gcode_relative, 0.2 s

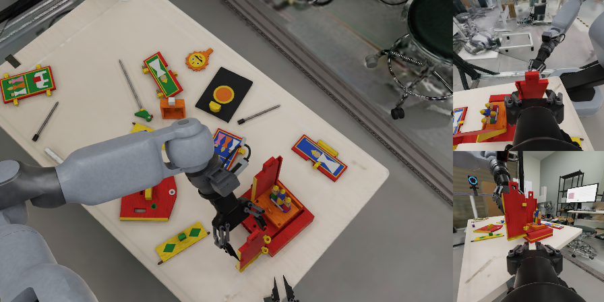R 378 114 43, 55 81 -21, 83 -56 -1, 20. L 365 198 133, -1 -64 -77, -100 2 -1, 80. Camera 106 -6 1335, 28 31 -91, 74 -67 0

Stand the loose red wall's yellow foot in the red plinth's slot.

T1 G91 G1 X0.0 Y0.0 Z0.0 A0.0 B0.0 C0.0 S18.9
T2 G91 G1 X4.8 Y1.2 Z-1.6 A0.0 B-0.2 C-0.1 S64.5
